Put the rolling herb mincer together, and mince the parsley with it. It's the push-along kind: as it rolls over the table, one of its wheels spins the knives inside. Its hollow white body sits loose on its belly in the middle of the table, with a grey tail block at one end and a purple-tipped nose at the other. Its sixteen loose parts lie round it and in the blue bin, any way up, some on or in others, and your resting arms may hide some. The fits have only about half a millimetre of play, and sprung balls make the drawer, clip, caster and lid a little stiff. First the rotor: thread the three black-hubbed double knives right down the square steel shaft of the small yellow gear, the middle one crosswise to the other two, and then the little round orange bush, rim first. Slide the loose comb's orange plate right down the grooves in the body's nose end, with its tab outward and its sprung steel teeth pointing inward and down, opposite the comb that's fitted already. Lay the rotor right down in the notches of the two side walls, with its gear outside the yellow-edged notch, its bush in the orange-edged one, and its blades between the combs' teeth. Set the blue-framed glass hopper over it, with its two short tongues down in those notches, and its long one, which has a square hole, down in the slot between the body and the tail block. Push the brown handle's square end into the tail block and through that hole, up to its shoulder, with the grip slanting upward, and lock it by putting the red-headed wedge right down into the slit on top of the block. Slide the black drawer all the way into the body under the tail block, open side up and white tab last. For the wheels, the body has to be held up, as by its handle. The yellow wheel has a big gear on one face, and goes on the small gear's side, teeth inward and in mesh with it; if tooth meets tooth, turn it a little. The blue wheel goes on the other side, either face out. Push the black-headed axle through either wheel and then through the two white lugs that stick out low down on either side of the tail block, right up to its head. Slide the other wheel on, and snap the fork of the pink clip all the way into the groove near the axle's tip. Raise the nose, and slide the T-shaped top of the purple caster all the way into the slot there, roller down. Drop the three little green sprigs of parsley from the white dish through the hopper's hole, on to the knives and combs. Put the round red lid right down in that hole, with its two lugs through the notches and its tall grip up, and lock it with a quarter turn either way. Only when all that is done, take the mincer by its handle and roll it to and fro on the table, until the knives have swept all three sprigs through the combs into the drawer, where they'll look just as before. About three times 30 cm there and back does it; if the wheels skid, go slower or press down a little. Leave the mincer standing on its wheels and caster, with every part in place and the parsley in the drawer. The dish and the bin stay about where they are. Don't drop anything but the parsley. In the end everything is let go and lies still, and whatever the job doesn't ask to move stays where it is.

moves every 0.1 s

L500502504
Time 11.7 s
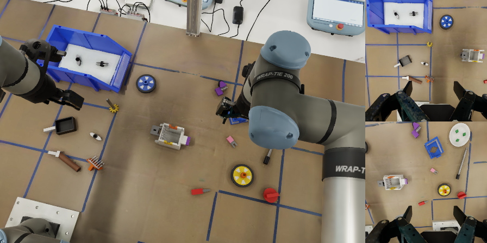C572 R538664298496599487596500471087 L417654311502600506598500480087

L499506515502498500500
L497514533504496500500
L493523554507494500500
L489534574509491500500
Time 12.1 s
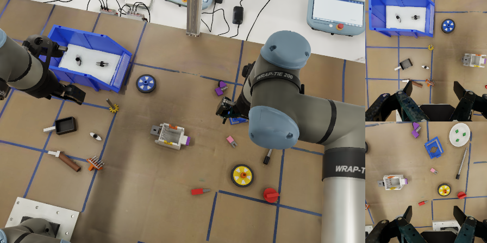C572 R538664298496599487596500471087 L416657318501600509598500482087

L484545591511489500500
L478554604513487500500
L472563612515486500500
L476550588512489500500
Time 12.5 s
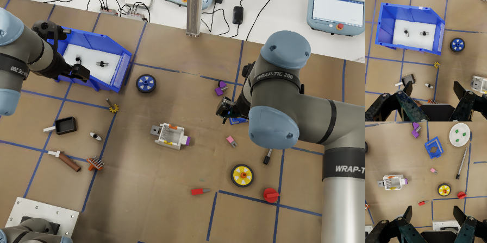C572 R538664298496599487596500471087 L412669342500598519600502492087

L471555589513488500500
L465560588514487500500
L458568592515485501500
L452574592516484501500
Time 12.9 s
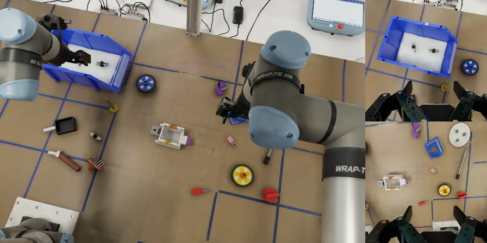C572 R538664298496599487596500471087 L404683364497595530600502503087

L449575586516484501500
L448573576516484501500
L450568564515486500500
L455559551513487500500
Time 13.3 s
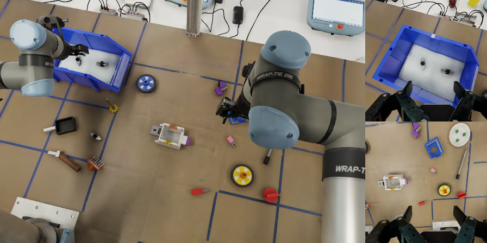C572 R538664298496599487596500471087 L392700383492590542599502516087

L462549539510490500500
L471536527507492500500
L481523517505495500500
L489514509503497500500
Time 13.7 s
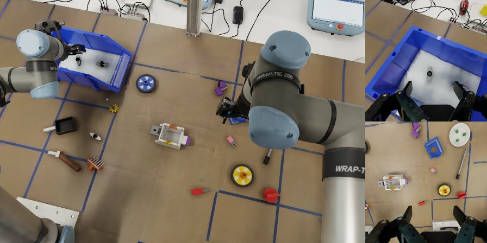C572 R538664298496599487596500471087 L384710390488587547597500523087

L494507505
L497504502
L498502501
hold
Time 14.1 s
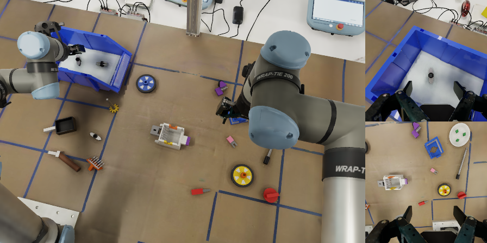C572 R538664298496599487596500471087 L383711391488587548597500524087

L499506500500500500460
L500509500500500500460
L500511500500500500460
L501513500
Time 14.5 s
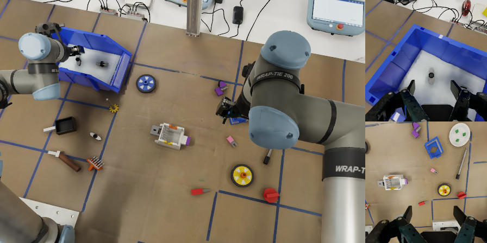C572 R538664298496599487596500471087 L383713391488587548597500524069

L500513500500500500461
L500512500500500500476
L500511500500500500490
L500510500500500500491
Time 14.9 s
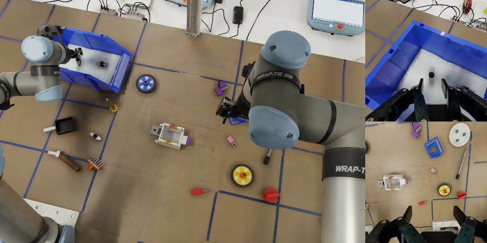C572 R538664298496599487596500471087 L383716391488587549597500524040

L501510500
L501509499
L501508499
L501507499
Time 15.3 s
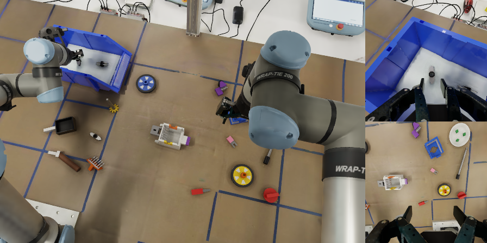C572 R538664298496599487596500471087 L383718391488587549597500524038

L501506500
L501505500
L501505500
L501505500
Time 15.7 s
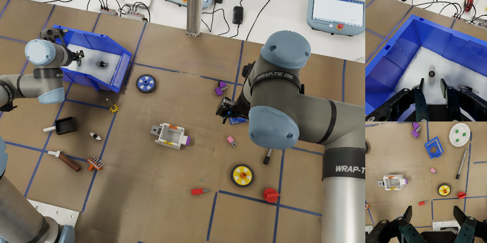C572 R538664298496599487596500471087 L383719391488587549597500524038

L501504500
L501504500
L501504500
L501504500
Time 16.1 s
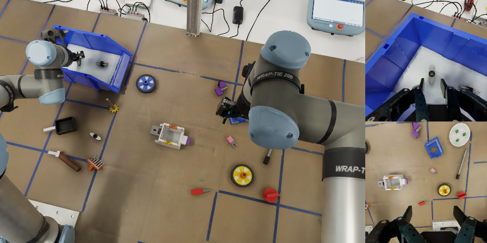C572 R538664298496599487596500471087 L383720391488587549597500524038

L501504500
L501504499
L501504499
L501504499
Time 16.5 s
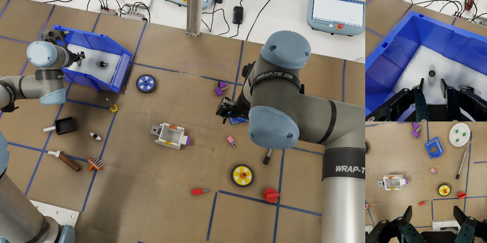C572 R538664298496599487596500471087 L383721391488587549597500524038

L501504500
L500503500
hold
hold
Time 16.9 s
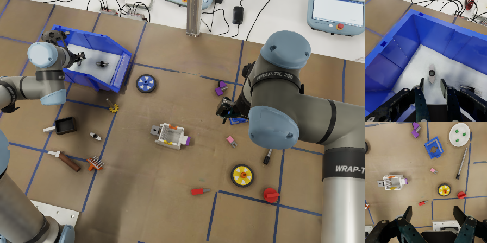C572 R538664298496599487596500471087 L383722391488587549597500524038

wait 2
L500503502
L500506505500499500500
L500509507
L499510510500498500500
L499513511
